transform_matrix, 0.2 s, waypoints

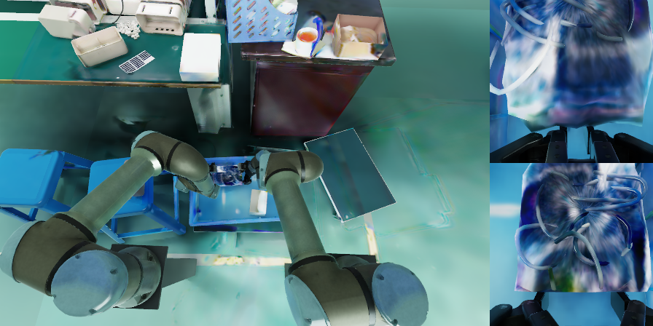R 534 11 131, -3 34 -94, 100 9 0, 71. L 518 212 119, 2 -23 -97, -100 -8 0, 20. Camera 53 14 1522, 38 -1 -92, 4 -100 2
right matrix: -0.087 0.996 -0.033 0.534 0.934 0.093 0.345 0.011 0.346 -0.001 -0.938 0.131; gripper: 0.071
left matrix: 0.080 -0.997 0.022 0.518 -0.969 -0.083 -0.233 0.212 0.234 -0.002 -0.972 0.119; gripper: 0.020

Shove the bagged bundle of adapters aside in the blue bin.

right matrix: -0.091 0.995 -0.035 0.533 0.931 0.098 0.352 0.015 0.354 0.000 -0.935 0.124; gripper: 0.070
left matrix: 0.074 -0.997 0.029 0.522 -0.966 -0.078 -0.245 0.207 0.246 -0.010 -0.969 0.119
